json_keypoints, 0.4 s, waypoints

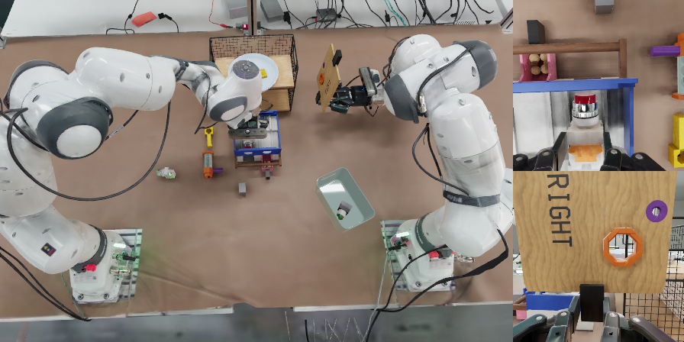R 500 -237 137, -3 100 0, 100 3 0, 26. L 386 35 89, 1 1 -100, 0 100 1, 37. Camera -185 17 1055, 40 -1 -91, -4 -100 -1
{"right": {"points": [503.0, -357.0, 136.7, 476.4, -237.7, 137.3, 522.9, -236.4, 137.3]}, "left": {"points": [385.2, 33.3, 209.2, 385.9, 63.5, 89.6, 385.7, 6.4, 88.8]}}

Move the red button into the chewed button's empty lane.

{"right": {"points": [503.0, -357.1, 136.6, 489.6, -237.4, 137.2, 509.6, -236.9, 137.2]}, "left": {"points": [385.1, -12.3, 245.9, 384.5, -2.1, 125.9, 384.0, -22.3, 125.9]}}
